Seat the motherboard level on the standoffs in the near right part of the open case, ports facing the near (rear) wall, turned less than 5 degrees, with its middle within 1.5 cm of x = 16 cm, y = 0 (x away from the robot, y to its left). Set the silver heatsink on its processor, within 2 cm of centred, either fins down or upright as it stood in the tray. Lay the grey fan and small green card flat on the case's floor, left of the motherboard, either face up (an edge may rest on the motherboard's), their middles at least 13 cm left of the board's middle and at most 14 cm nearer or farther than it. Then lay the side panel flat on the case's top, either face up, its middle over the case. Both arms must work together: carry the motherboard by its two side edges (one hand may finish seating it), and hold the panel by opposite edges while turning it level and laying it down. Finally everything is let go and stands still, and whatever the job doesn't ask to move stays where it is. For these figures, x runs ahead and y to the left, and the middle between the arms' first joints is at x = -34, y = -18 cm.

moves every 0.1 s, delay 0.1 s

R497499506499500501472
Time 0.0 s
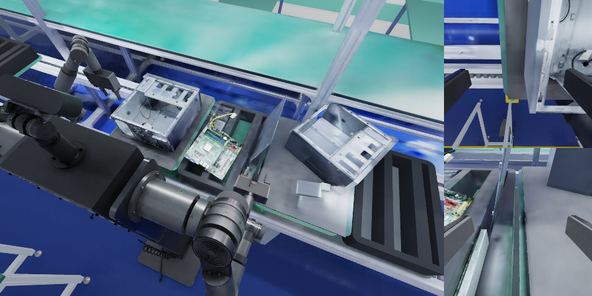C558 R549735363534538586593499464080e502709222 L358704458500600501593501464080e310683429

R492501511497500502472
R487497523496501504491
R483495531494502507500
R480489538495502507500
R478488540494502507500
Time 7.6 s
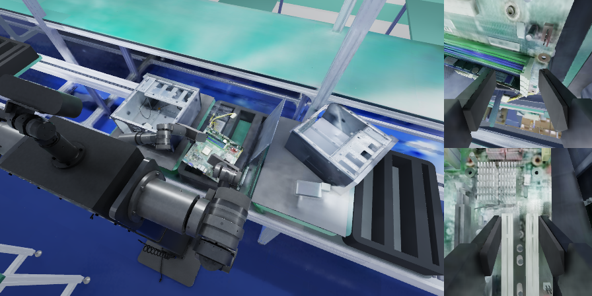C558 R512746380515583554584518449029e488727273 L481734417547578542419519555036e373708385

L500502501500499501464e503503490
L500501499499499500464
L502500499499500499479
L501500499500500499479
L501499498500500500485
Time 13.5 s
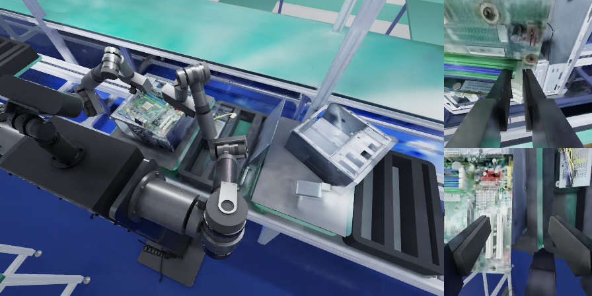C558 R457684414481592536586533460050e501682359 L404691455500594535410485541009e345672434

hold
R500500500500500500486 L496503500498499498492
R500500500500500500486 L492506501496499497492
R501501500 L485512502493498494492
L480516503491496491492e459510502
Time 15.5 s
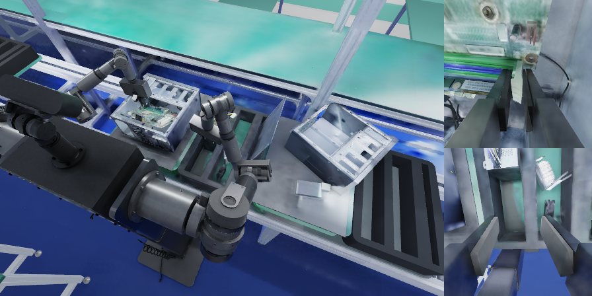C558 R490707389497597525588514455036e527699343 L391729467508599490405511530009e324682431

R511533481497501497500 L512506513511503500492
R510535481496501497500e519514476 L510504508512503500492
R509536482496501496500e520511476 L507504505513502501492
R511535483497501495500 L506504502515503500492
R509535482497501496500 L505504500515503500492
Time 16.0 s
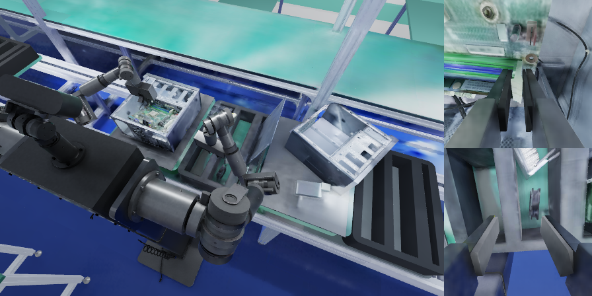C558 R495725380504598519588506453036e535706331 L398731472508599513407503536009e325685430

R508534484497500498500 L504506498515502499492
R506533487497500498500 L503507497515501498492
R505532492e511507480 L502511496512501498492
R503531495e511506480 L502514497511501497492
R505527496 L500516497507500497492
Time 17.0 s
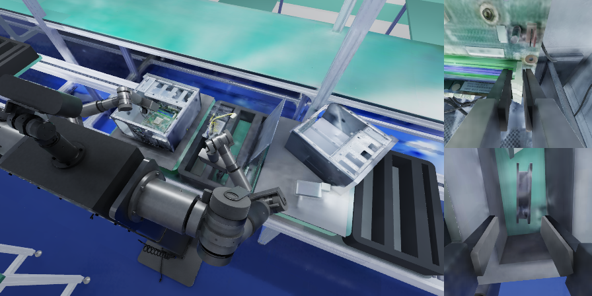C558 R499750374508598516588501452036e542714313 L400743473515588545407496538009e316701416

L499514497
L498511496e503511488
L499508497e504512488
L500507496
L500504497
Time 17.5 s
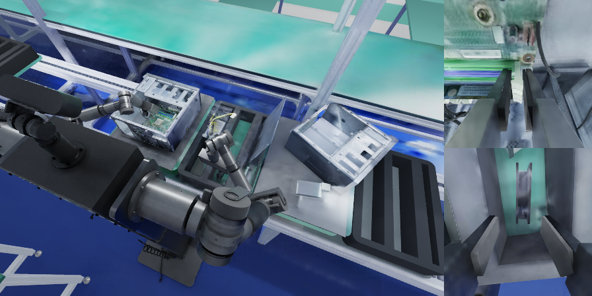C558 R499750374508598516588501452036e542715313 L399747473514588546407496537009e316705413

L500503498
L501502498
L501502498
L500502499
L500501498
L500501498
L501502498
L501502498
L500501498
L500501498
L501501499
L501502499
R501504499 L500502497
R501509498 L500501496
R503517498 L499501494
R503524499 L498502492
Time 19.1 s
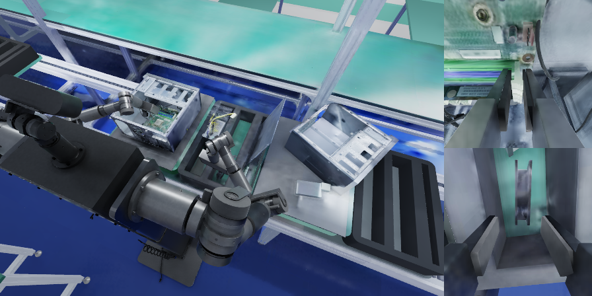C558 R500753374508598517588501452036e542715311 L398748472514588546407496536009e316705412

R504526499 L498502491e502508491
R504526500 L498502490499501501492e503509490
R502522501 L500502490
R501518501 L500502493
R501512500499499500492 L500501496500500500518
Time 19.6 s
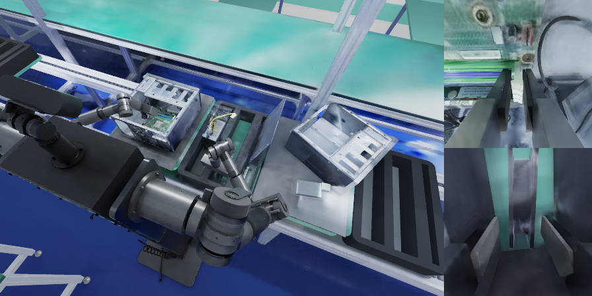C558 R501766375508598517588501452036e543717305 L398748468514588545407497536009e316708409

R501507499499499500492 L500501497500500500518
R501502500500500500483 L500500498500501500510
R500500500500500500483 L500498499
R500500500500500500487 L499493497e505503497
R500500500500500500492e497502497 L499488495e506503497
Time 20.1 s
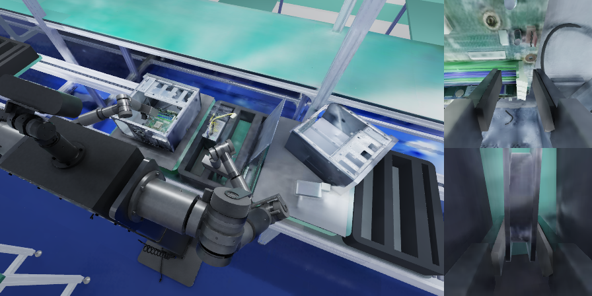C558 R501768375508598516588500453019e543717304 L398748467515588545407497536026e317708409

R500500500500500500492e497502497 L501482493
R499500500500500500492 L500476493
R499499500 L502469492500500500519
R499498499 L504464491500500500519
R499492498 L507459490
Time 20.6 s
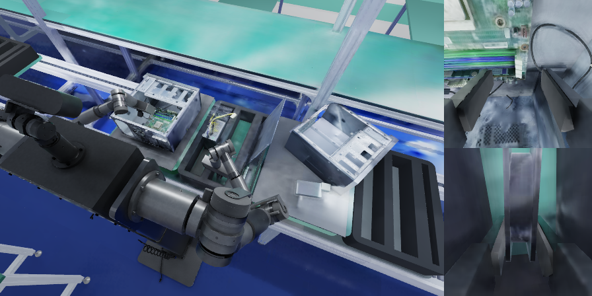C558 R502768375508598516588500453019e542718304 L397736463513589544407496536043e321707410

R499486496 L508456489500500499500
R499474498 L512456489495496498500
R498464499 L514457488492493497500
R499456503 L518455488489490496500
R500451505 L520457487486488496500e548469515
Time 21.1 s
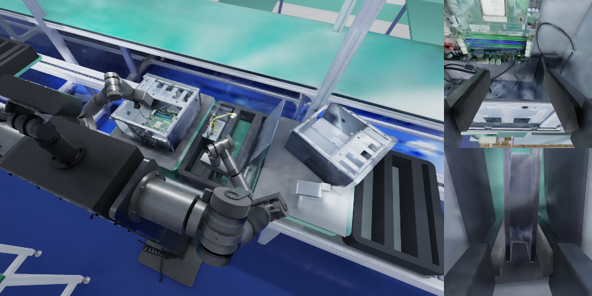C558 R501754372509599514588499453019e542716310 L401712455511593534403502525045e339698417

R501455507 L522458488486488495500e541466516
R501460509e495489526 L518460490487489496500
R500473508 L513471492491493497500
R500485506 L511480495495495497500e507479512
R500494503 L506490497497498499500e497486511
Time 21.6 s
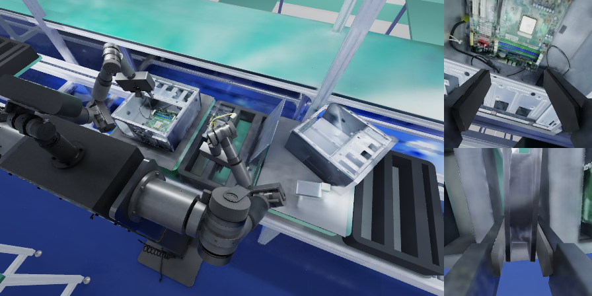C558 R502737374508598515588500452019e541711321 L410696449513598515401513505045e356686422

R500498502 L499496503
hold
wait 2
R497492503503497501490 L504498497497498500500
R495485506505494501490 L508495495495495499500
R492471511509489501490 L517489491490491497500e508483507
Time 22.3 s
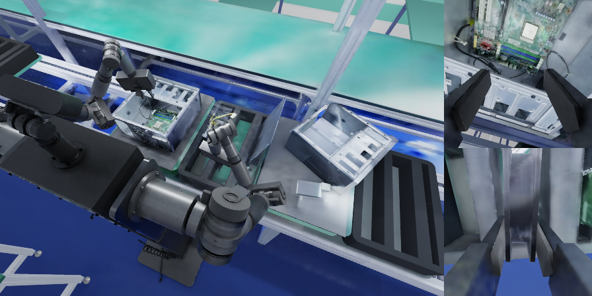C558 R501734375507598518590502455019e541710323 L410695449512598513401512502045e357682424

R488459516513485501490 L524485487486488496500e511477509
R487454520515484502490 L524481488485487497500
R485453522516482502490e513480518 L528481484483486496500
R480461524517481502490e513485510 L531480483482486495500e515479502
R477469527518481502490 L530480483482486496500e507479506
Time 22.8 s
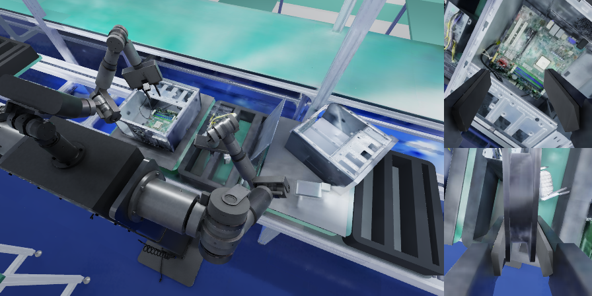C558 R493713385494590543598513487019e544703329 L423687441519597488405516474045e366673425

R474479527517481502490 L526481487484485497500
R471485528516480502490 L527481486483485496500
R470487528516480502490 L529481483483486496500e504489502
R471488527516481502490e499512483 L529481483483486496500e497490506
R471489527516481502490e497513483 L522484489486487497500
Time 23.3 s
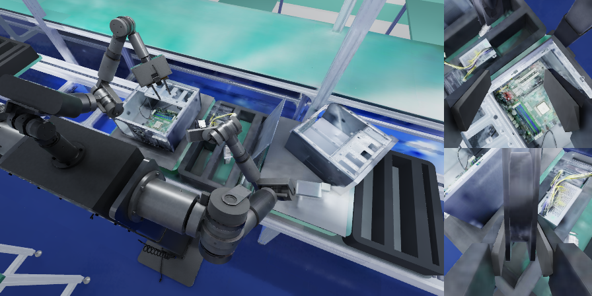C558 R475700402466569564593512536019e549703326 L441676431535586462419507441045e370666425

R469489527516480503490 L520486490487489497500
R472491525515481502490 L514491492491494497500e494498505
R474491524513483502490 L508495495496497498500e487497510
R481494517509488502490
R488497512506492502490
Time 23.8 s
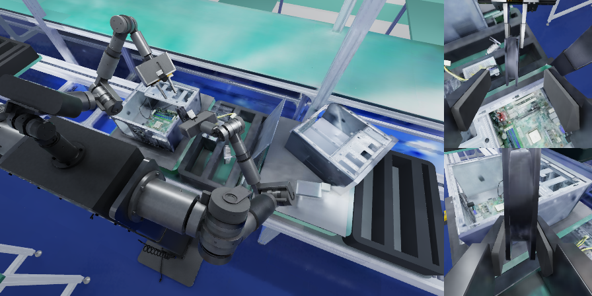C558 R460694415442549565575501566019e549706322 L447671428543579455427500431045e369665427

R494499506503496501490
Le493497505
Le493497505
L498501502
hold
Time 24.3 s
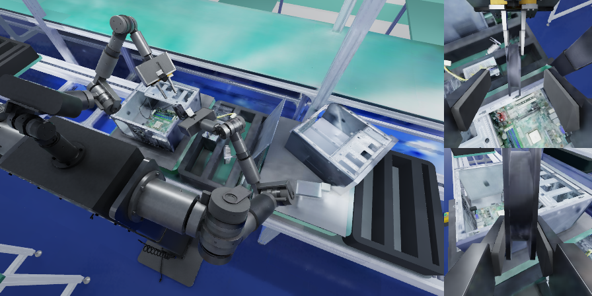C558 R459693416439546564573500569019e548707322 L447671428543578455427501432045e367664428

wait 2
L503504499500500500495
L505509497500500501495
L508516494
L511520492e492508502
L511522490e490508503
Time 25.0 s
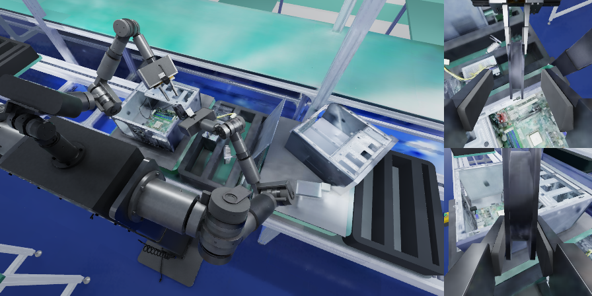C558 R459693416439546564573500569019e548707322 L450675426543579456427501431040e367666427

L508523493
L508519492
L507515491
L505511493e492502504
L503508495e489498507
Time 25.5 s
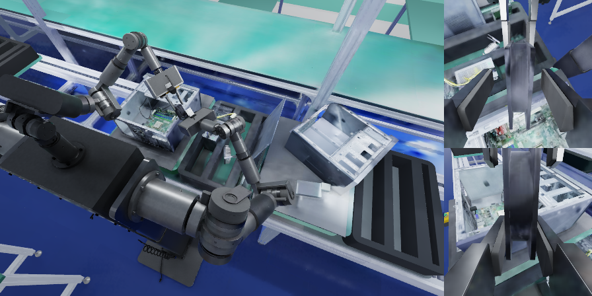C558 R459693416439546564573500569019e548707322 L456685421543578455427500432040e365670427

L499506500500500501460
L499501501500500500460
L500500500500500500481
L500500500500500500481
L500500500500500500481
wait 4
R500500500500500499521
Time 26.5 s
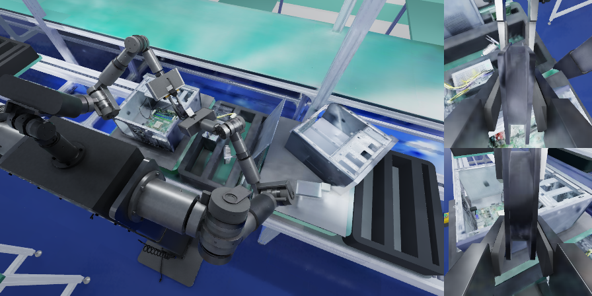C558 R459693416439546564573500569020e548707322 L455687421542579455427500431020e363670428

R500500500500500499521
R499499500500500501509
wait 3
R501499499
R502499498
R507496493 L496499502501501501490
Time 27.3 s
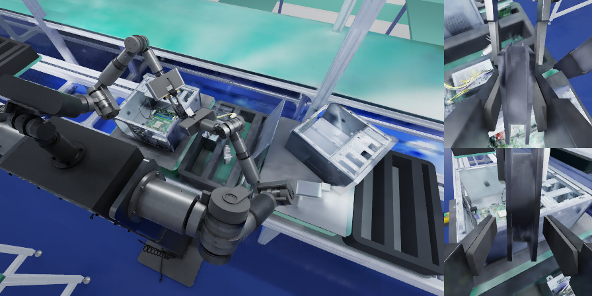C558 R458693416439546564572500569040e549706321 L455687421542579455427500431020e363669428

R512493488499501500500 L493499504502503502490e494488509
R523496483495505499500 L481498512504509505490e494475514
R531499479492508499500 L468497520506513509490
R538507478487513499500 L461493525508516511490
R543514477483516499500 L457492528509519512490
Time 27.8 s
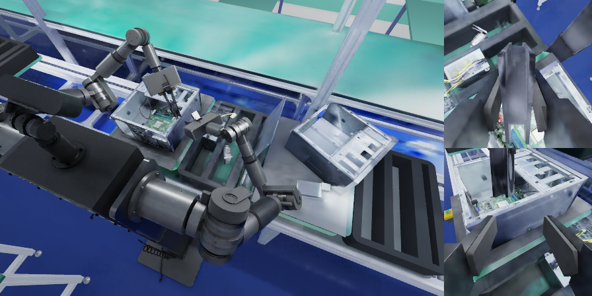C558 R469693407445554564578507562040e554705318 L445686427527585455417497444020e362660432

R543514477483517499500e507497496 L460498526509519513490
R544516477482518499500e505497498 L465504522509519513490
R542517475482517500500 L470512518509519513490
R543521473482516500500 L475518515509519513490
R545525472483516499500 L477521513509520513490e514502493
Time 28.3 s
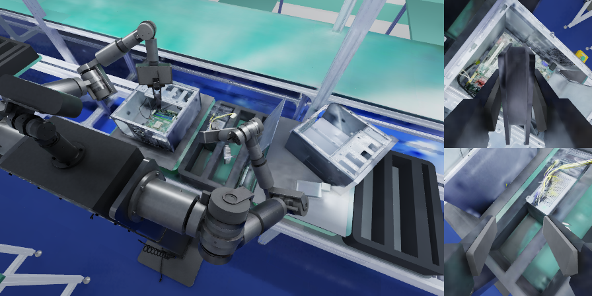C558 R494704392467578554594523524040e560702314 L423690440486594469404479481020e366646434

R544528470484515499500 L478522513509520513490e512510492
R544529468484515499500 L479523511508520512490
R545530468483516499500e507504475 L477524512509520513490
R544531468483516499500e506505474 L476526513508518512490
R542531467483515500500 L476528513506515510490e496532495
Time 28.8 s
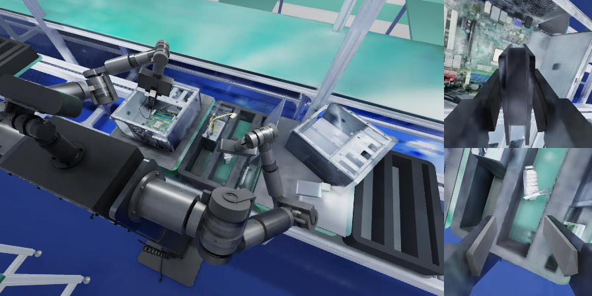C558 R518719376482592534597523489040e566702304 L411702447457590496410458511020e368651432

R539530471485513500500 L474532513505512508490e491540494
R534530476488512500500 L476538508503510506490
R525531483491509500500 L474538511504509507490
R517531488493506500500 L473537512504509507490
R511525492496503500500 L474535512503508506490e482535494
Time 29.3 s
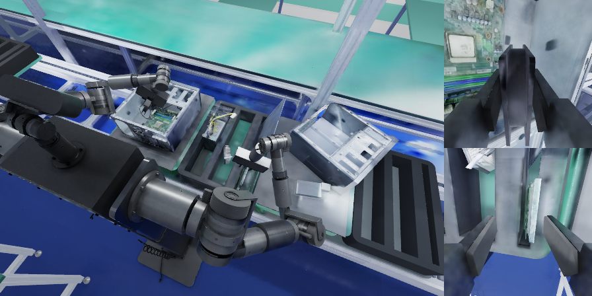C558 R534735366487598518592519466040e569703292 L398720454447583514420445524020e362666431

R508520495497502500500 L474533512503508506490e483537491
R505512497e496504495 L482528504501505504490
R502505498 L487517503501503503490
R500502499 L494507502
L498502500e499509495
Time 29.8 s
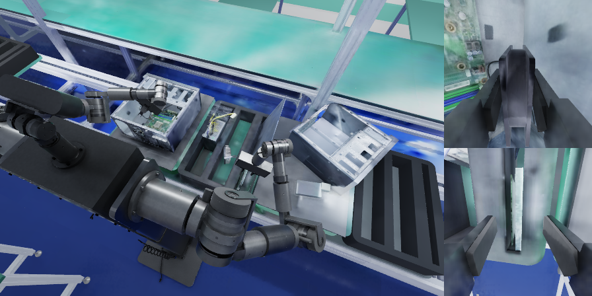C558 R536740364487598515592518464040e568704288 L390730458443579522426439529020e356676429

Le500508495
L501502498
hold
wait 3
R498505500 L498502503500500500504
R497510500500500499500 L496504506
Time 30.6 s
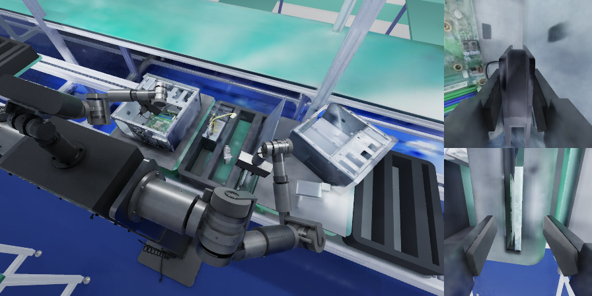C558 R536741364487598515592517464040e568705287 L389731459443579523427438529020e356678428

R496518500 L493507511
R495523501499500499500 L491510516e496514493
R495524500 L490512516e496518490
R495522501 L491516509
R497516500500500500494 L492513507
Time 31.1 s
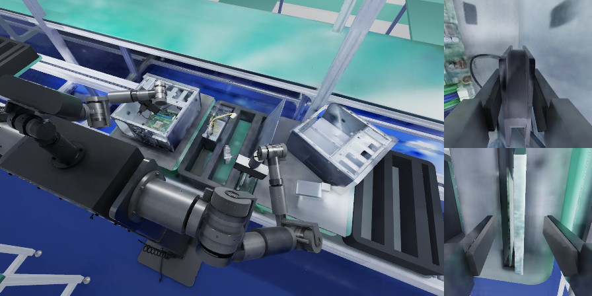C558 R535752365489598515592516464040e565707285 L386736466443579523427439529020e354683426

R498510500500500500494 L492511505
R499505500499500500487 L493508504e498516489
R499501500499500500487 L494506503e501519487
R499500501500500500487 L497507498499499499526
R499500500500500500488 L498503499499500499526
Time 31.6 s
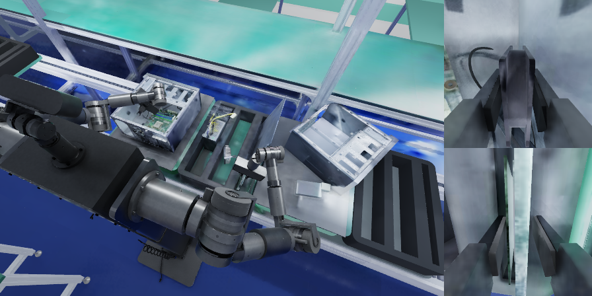C558 R533755366489598515592516464015e564708284 L382741468443579523426439529034e352688423

R500500500500500500491 L498501501500500500511
R500500500500500500495 L498501501e503508492
R500499500500500500495 L500504499e505510490
R500499500500500500495 L503508496
R501494500500500500504 L506509497
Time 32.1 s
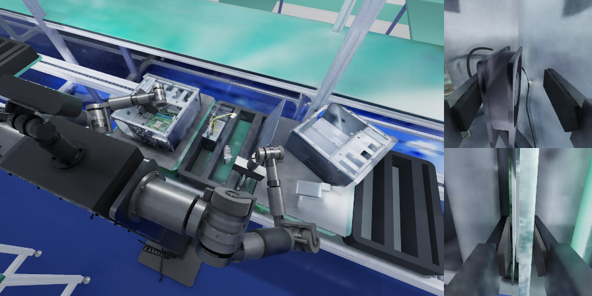C558 R533755366489598515592516464015e564708285 L382742468443579522427439529045e354690420

R501489500 L507509497
R501478500 L509507496
R502469501 L511505495e513504491
R503462502 L513501495e514503490
R503457502 L514500492
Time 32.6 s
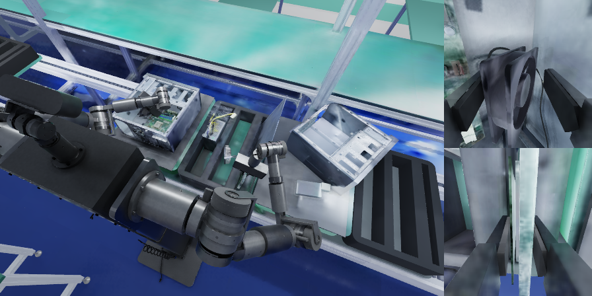C558 R534743364489598513592515463015e566706290 L386745466443579523427438528045e358691418

R503458503 L513492494
R502460503 L512485495
R502473503 L512477492
R501484503 L512471489
R500493502 L514466485
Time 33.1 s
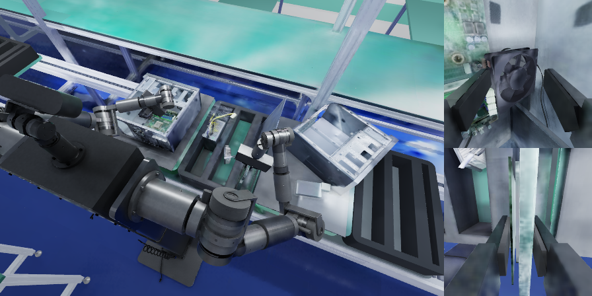C558 R535726364489598514592515463015e569701298 L392736462442579522427438529045e364688416

R500498502 L514463481500499498500
L516460482498496496500
L518458485496493494500
L520455488495489492500e516465513
Re507495497 L520453491495487491500e514458517
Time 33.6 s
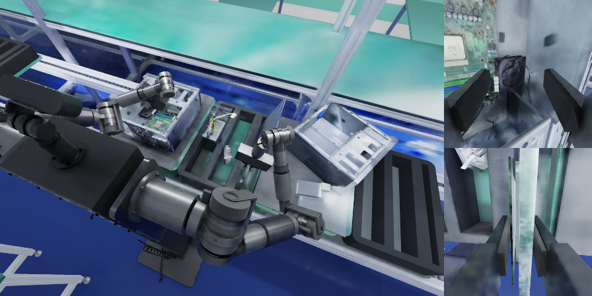C558 R535726365489598514592515463015e569701299 L401715452447584511419446524045e372680417

Re508494497 L517450496496487492500
R502500499 L517454494496488492500
L514467494496491493500
L510478496498494495500e498475512
L504489499499498498500e493484512
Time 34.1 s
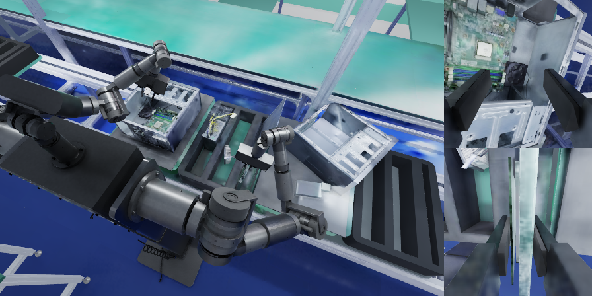C558 R535726365489598514592516463015e571699299 L409696448458590494410459511045e378664421

L498496503
hold
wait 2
R495493503502498500500 L504497498499496498500
R490487507504496500500 L508495497498493496500
R481476514507493500500 L515489493495489493500
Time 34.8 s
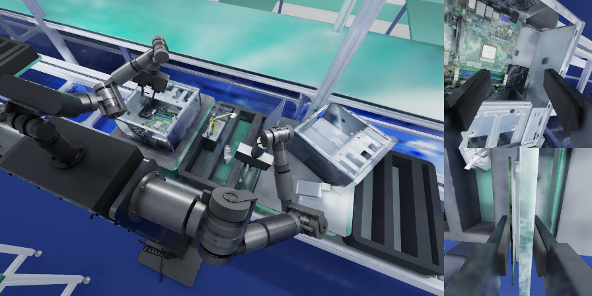C558 R533723366489598516593516466015e570699303 L409694448460591491408461506045e377660424

R472465519510490501500 L520485489493485490500e498479508
R467459523512489501500 L524482488492483488500e494478511
R466457525512488500500 L523479492493481488500
R464459526513487500500e492484540 L524480490492481488500
R463461527514487500500e490485537 L525481488491481488500
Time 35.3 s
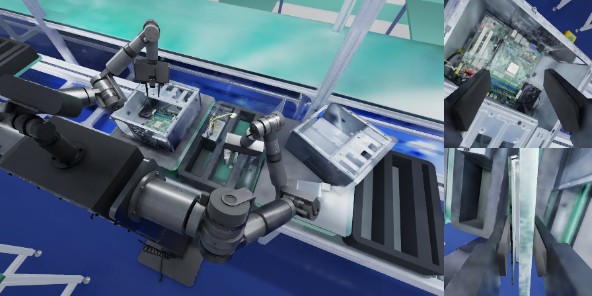C558 R518705375483594531597521487015e566695317 L420686443484594471404478481045e377654426

R461470528514486500500 L525481488491481487500e488500508
R456477530515484501500 L526481487492482487500e483505510
R455483530516483501500 L522482491493481488500
R454487530517483500500e474514511 L523482490492481487500
R454489529516483500500e471517509 L523484489492483488500
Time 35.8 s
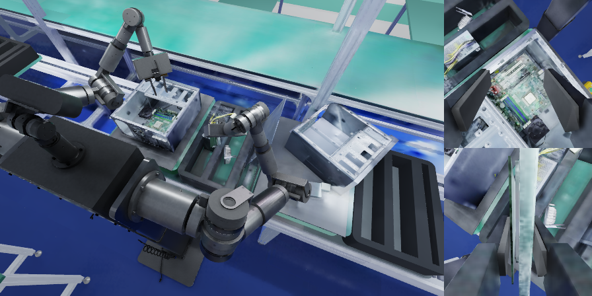C558 R497691391471582550595520522015e559693329 L434676437520588457414495449045e373656427

R451489528515482502500 L521485489493484489500e485517503
R453489529516483501500 L515490492495489492500e480511509
R454490528516483500500 L505496498497494496500
R456491527514484501500e474513504 L502499499498497499500
R459491526513485501500e472513504 Le488497508
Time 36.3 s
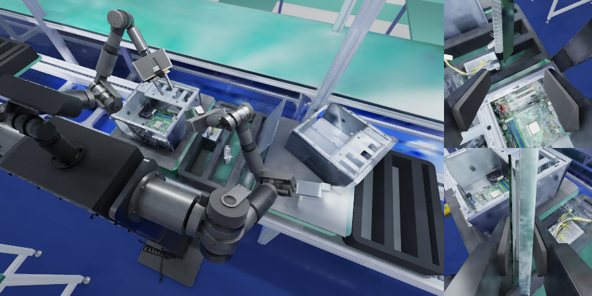C558 R470684409450562561580506559015e547699333 L443670432542579456427501432045e369663427

R468493517510489501500 Le485495511
R480497511506493501500 L497502503
R490499506503497501500 L499500502
R497501501
hold
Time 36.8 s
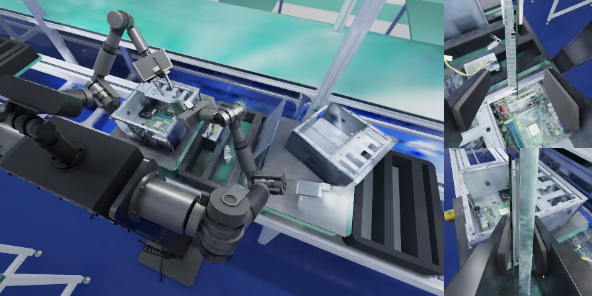C558 R460682415442554561573500568015e541702334 L443670432542579455427500432045e366663429

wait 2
L502504499500500500495
L505508497500500500495
L509515495
L512521493e494508501
L512522491e492508502
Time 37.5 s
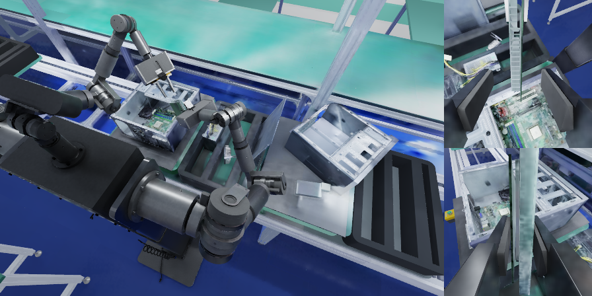C558 R460682415442554561573500569015e541702334 L447675430543578455427501432040e366665428

L509522492
L508518491
L508516491
L506512493e493502503
L503507495e490498506
